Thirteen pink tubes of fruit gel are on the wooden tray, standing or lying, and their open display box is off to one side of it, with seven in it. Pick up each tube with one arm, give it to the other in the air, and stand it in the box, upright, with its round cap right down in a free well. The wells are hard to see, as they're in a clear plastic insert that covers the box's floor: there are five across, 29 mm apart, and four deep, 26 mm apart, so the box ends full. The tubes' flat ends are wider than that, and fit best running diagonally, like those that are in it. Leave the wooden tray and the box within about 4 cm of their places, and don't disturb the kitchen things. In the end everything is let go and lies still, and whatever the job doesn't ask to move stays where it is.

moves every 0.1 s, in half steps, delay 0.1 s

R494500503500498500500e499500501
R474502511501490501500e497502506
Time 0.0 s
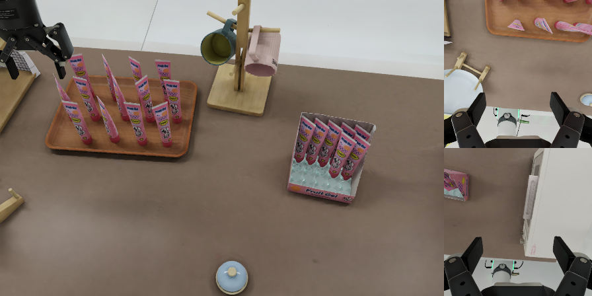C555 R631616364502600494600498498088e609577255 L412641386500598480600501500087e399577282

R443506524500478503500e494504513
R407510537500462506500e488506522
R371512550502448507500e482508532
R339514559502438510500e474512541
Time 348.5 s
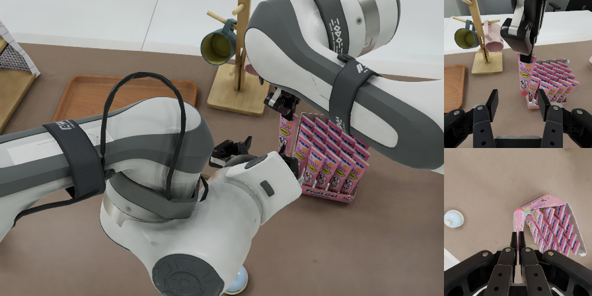C555 R530648368503600500567498574005e584582262 L519644350532550581594497465057e398576252

R560550473500514503495 L461476448
R553556478501510501495 L460478455
R542554484501508501495 L461486465
R538556488501506501495 L466490472
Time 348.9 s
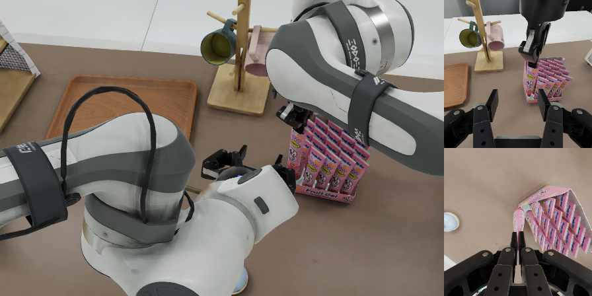C555 R536656367502600499573500568005e587580260 L516639342532550581594497465057e392577246

R533542490 L469496480
R527534494 L475500488
R520528499 L478502494
R514526502 L480504498
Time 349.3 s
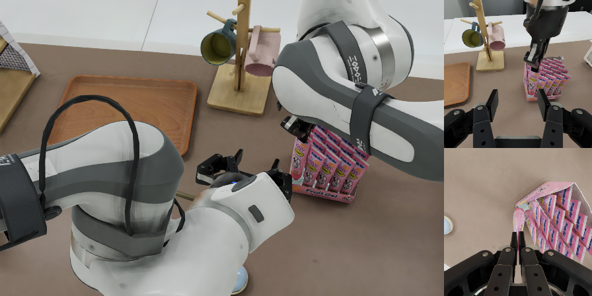C555 R539663367502600498575500566005e588580260 L515638339532550581594497465057e390577244

R513520501 L480504498
R513520504 L481504497
R512520505 L484504497
R510520507 L487500496
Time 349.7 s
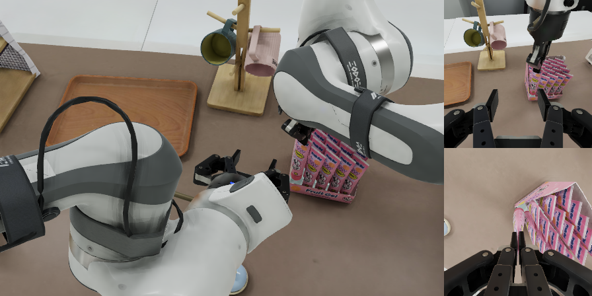C555 R540665367502600499575500566005e588580260 L513638339531550581594498466057e389577243

R510522509 L493498496
R509524511 L497498497
R508522510
R506520508
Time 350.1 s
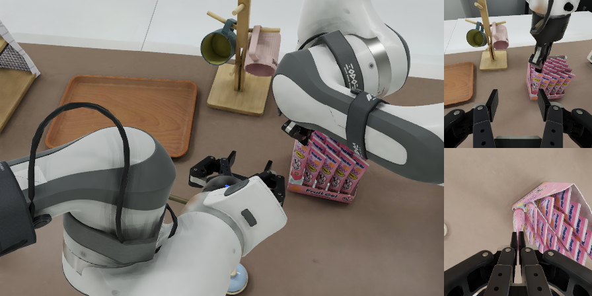C555 R540667369503600499575499566005e587580261 L512638339530549582594498466057e388578242

R504514504 L504502501
R504510501 L504502501
R504506501 L504502501
R504506501 L504502501
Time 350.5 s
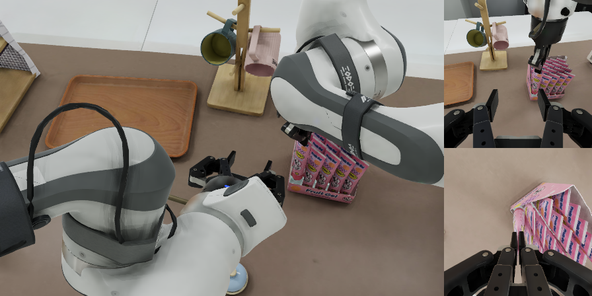C555 R541669369503600500576498565005e587581261 L512638339530549582594498466057e388578242

R504506501 L504502501
R503506500 L504502501
R504506498 L504502501
R503504497 L504502501
L504502501
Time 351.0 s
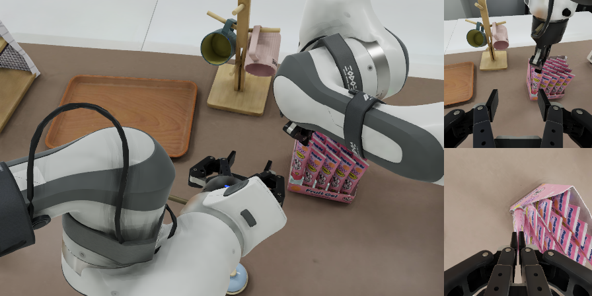C555 R541669370502600499575499566005e587581262 L512638339530549582594498466057e388578242

R498498496 L504502501
R498496496 L504502501
R497496497 L504502501
R498496496 L504502501
R498496496 L504502501
R498496496 L504502501
R498496496
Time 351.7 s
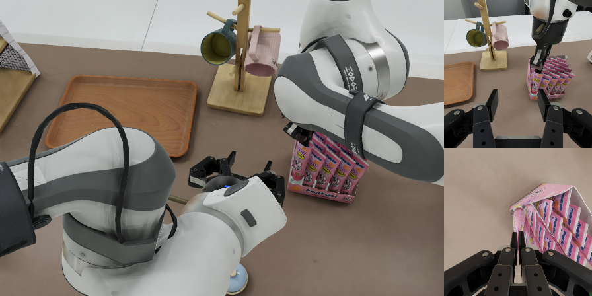C555 R541670370502600499574499567005e587581262 L512638339530549582594498466057e388578242

R498496496
R498498496 L503498503
R500498497 L503496503
L501496501
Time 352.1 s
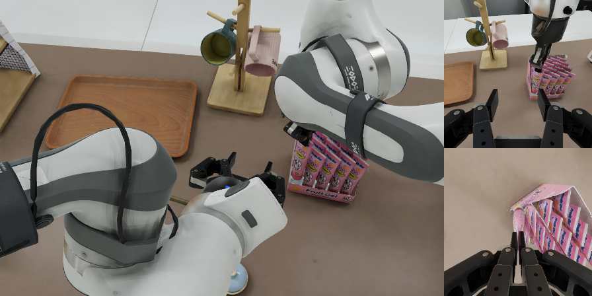C555 R541669370501600499574499567005e587581262 L512639339530550581594499466057e388578242

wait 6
R499502501
R500504503
R500508503
R500510503
R500512503
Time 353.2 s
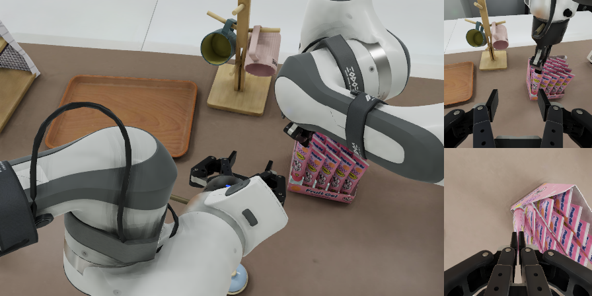C555 R541670369501600499574500567005e587581261 L512638339530549582594498466057e388578242

R499512504
R497512506
R497512506
R497514503
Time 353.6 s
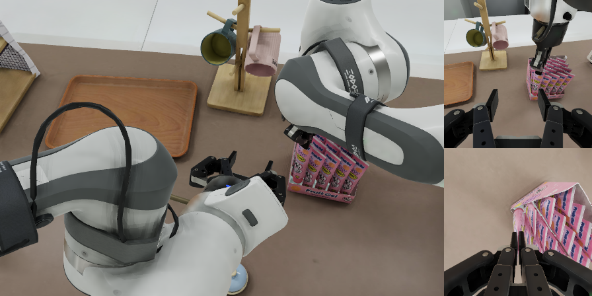C555 R542671369501600499574500567005e587581261 L512638339530549582594498466057e388578242

R497516503
R497516503
R497516503
R496512504
